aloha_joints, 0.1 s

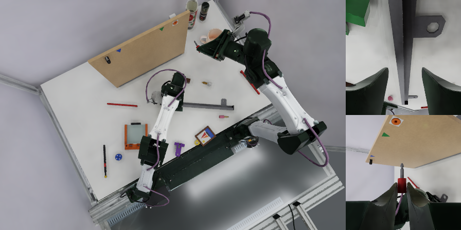R joints 0 76 70 -11 -26 56, 403 -208 326, 87 42 -25, 0 -50 -87, 13. L joints -47 136 118 -71 0 -104, 299 -67 34, 2 -1 -100, 84 -54 2, 55. Camera 166 55 958, 10 -6 -99, -49 -87 1
[-0.828, 2.374, 2.062, -1.237, 0.001, -1.817, 0.63, -0.002, 1.331, 1.222, -0.190, -0.449, 0.979, 0.15]

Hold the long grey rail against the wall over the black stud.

[-0.825, 2.372, 2.058, -1.246, 0.008, -1.815, 0.62, -0.002, 1.331, 1.222, -0.190, -0.449, 0.979, 0.00]
